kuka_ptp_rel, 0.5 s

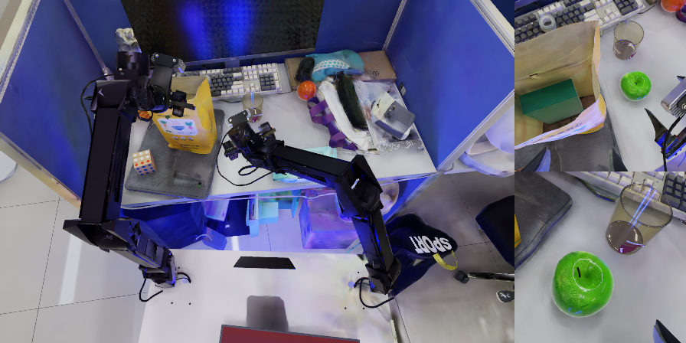R joints 52 122 94 -13 31 6, 426 86 132, 79 19 -58, 39 -89 24, 87. L joints -3 86 105 -66 12 13, 384 256 341, 64 -24 -73, -33 -94 1, 34. Camera -167 28 949, 49 2 -87, 3 -100 -1

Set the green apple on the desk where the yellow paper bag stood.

END
